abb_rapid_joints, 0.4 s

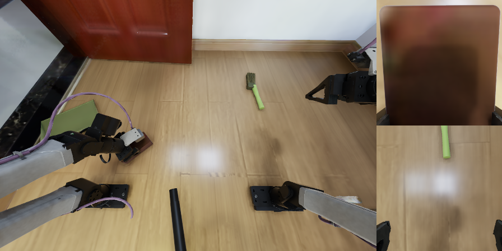R joints -13 76 91 -78 -6 -10, 281 -395 305, 46 1 -89, -1 -100 -2, 90. L joints -17 70 27 -32 9 30, 192 264 36, 19 -22 -96, -74 -67 1, 63. Camera 64 3 567, 42 1 -91, 1 -100 0
T_ROB_R: MoveAbsJ [-12.6,75.8,90.6,-78.3,-6.3,-10.3], vmax, fine, tool0;
T_ROB_R: g_MoveTo 89.6;
T_ROB_L: MoveAbsJ [-17.0,70.1,26.8,-32.3,8.9,29.6], vmax, fine, tool0;
T_ROB_L: g_MoveTo 63.5;

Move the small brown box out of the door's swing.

T_ROB_L: MoveAbsJ [-17.1,71.4,25.4,-27.6,10.5,31.0], vmax, fine, tool0;
T_ROB_L: g_MoveTo 60.0;
